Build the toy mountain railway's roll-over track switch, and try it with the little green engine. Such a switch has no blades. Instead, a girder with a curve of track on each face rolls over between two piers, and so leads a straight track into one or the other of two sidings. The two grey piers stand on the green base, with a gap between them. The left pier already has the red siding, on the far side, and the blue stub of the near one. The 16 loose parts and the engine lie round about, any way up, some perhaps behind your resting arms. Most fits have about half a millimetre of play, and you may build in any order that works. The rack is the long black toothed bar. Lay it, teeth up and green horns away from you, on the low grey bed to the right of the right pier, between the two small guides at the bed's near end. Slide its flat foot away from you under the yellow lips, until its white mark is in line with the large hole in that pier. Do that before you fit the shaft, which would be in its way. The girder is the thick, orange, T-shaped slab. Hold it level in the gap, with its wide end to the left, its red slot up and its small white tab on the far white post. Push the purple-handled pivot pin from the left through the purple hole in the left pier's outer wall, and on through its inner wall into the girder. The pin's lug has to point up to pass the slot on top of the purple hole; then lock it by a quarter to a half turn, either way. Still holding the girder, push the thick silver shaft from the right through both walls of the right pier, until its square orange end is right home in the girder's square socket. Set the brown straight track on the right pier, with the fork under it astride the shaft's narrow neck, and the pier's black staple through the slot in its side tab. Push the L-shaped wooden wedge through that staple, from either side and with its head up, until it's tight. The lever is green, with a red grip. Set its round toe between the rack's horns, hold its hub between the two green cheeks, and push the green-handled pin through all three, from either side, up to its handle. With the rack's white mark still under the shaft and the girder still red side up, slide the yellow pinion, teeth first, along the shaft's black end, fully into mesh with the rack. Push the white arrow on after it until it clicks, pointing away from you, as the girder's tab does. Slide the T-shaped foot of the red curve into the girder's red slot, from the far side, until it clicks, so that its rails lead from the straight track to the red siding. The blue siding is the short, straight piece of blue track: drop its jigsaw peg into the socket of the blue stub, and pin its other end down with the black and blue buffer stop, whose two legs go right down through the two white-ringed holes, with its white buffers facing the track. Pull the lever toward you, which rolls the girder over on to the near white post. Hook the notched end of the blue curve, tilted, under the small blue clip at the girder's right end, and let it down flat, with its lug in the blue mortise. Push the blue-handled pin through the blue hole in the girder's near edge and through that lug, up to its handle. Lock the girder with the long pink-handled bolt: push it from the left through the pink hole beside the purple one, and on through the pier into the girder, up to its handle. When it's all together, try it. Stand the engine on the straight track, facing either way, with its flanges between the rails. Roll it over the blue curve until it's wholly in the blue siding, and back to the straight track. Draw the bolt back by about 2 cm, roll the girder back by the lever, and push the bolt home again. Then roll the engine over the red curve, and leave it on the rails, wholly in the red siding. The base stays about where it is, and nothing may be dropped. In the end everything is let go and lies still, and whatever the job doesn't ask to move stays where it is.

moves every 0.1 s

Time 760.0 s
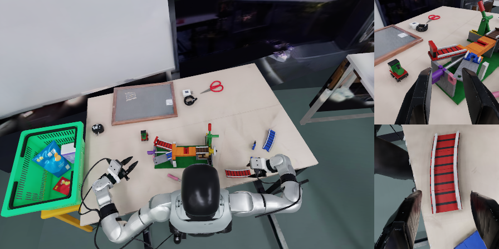C559 R567763335439579504501496600051e589711292 L437733340565517574575501434030e431722267

hold
hold
hold
R495506501
R491512501499499500500
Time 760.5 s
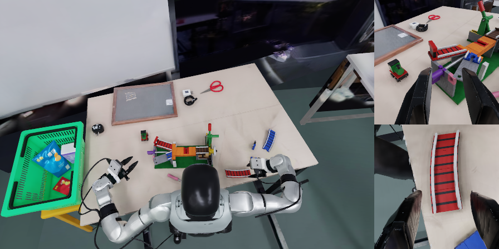C559 R567764335439579504502497600051e589712292 L437733340565517574575501434030e431722267

R490514501499498499500
R490512500
R491510499
R491509499
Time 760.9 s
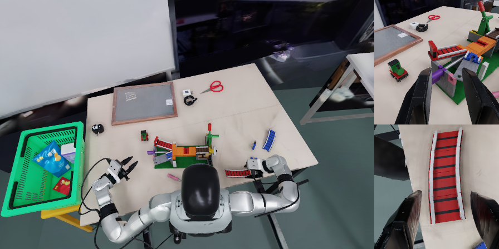C559 R564767336440580503501497600051e589714293 L437733340565517574575501434030e431722267

R492508500
R492507500
R492507500
R493506499
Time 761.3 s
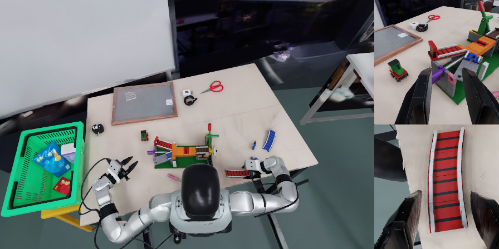C559 R563770336440580503501497600051e588715293 L437733340565517574575501434030e431722267

R494505500
R495503500
R496502500
R497501500
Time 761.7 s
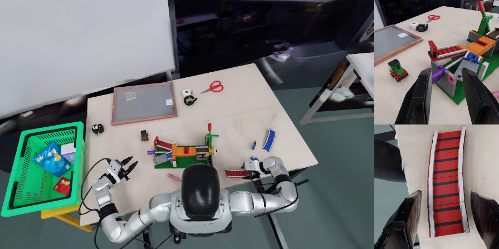C559 R562771336440580502501497600051e588716294 L437733340565517574575501434030e431722267

R497501500
R497501500500498500460
R497500500500498500460
R498500499500499500463
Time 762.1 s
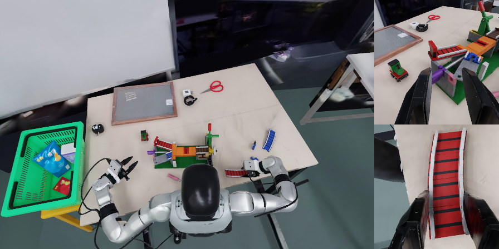C559 R562771336440580502499497600036e588716294 L437733340565517574575501434030e431722267

R499500499500500501465
R499500499500500501465
R500500499500500500465
hold
